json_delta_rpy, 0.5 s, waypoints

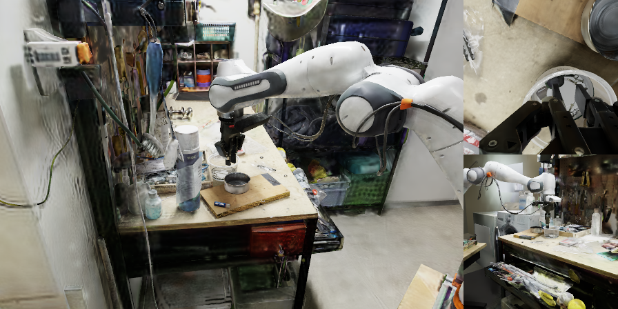R 752 -52 68, -1 0 -100, -8 100 0, 24. Camera 74 631 564, 63 -64 -44, -71 -70 1

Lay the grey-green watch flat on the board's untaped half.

{"arm": {"position": {"x": -6.6, "y": 3.4, "z": -26.4}, "rotation": {"roll": -0.2, "pitch": -0.7, "yaw": 1.5}}}
